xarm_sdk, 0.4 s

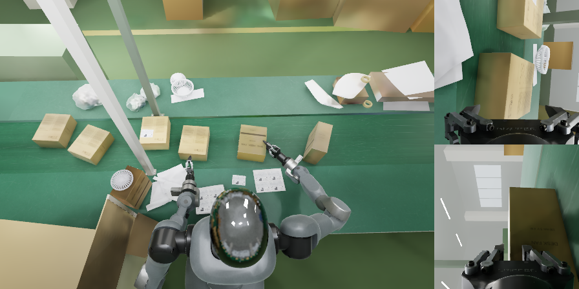R 616 -264 86, 76 65 -1, 0 0 -100, 26. L 463 188 139, 90 1 -44, 44 5 90, 102. Camera -96 50 1336, 49 -1 -87, -3 -100 0
right.set_servo_cartesian([615.7, -263.7, 85.8, -90.3, 0.0, -49.1])
right.set_gripper_position(219)
left.set_servo_cartesian([463.1, 187.7, 138.5, 116.0, 2.2, 91.8])
left.set_gripper_position(850)

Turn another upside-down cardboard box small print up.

right.set_servo_cartesian([620.6, -261.1, 85.4, -90.4, -0.1, -49.2])
right.set_gripper_position(0)
left.set_servo_cartesian([463.2, 187.9, 138.7, 116.1, 2.2, 91.9])
left.set_gripper_position(849)
